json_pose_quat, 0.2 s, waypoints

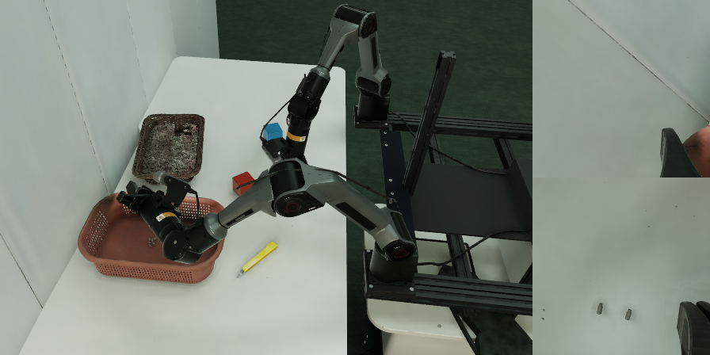R 238 -9 56, 13 12 -98, 53 -85 -4, 2. L 575 229 207, 66 -75 -8, -55 -41 -73, 30. Camera 215 966 968, 6 -73 -69, -100 -9 1
{"right": {"position": [0.238, -0.009, 0.056], "rotation": [0.043, -0.958, -0.272, -0.078], "gripper": 0.002}, "left": {"position": [0.575, 0.229, 0.207], "rotation": [0.013, 0.492, -0.544, 0.680], "gripper": 0.030}}

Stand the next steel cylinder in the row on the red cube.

{"right": {"position": [0.249, -0.010, 0.070], "rotation": [0.076, -0.926, -0.331, -0.163], "gripper": 0.000}, "left": {"position": [0.553, 0.212, 0.216], "rotation": [0.062, 0.559, -0.443, 0.698]}}
